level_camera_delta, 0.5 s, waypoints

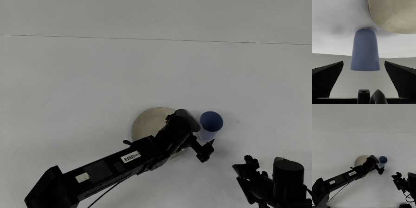R 238 796 243, -38 71 60, -36 -71 61, 41. L 146 796 375, 68 52 51, -60 1 80, 86. Camera 883, 1 86 51, 100 -1 0

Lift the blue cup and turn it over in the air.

R500500500500500500498 L531524529500500500501
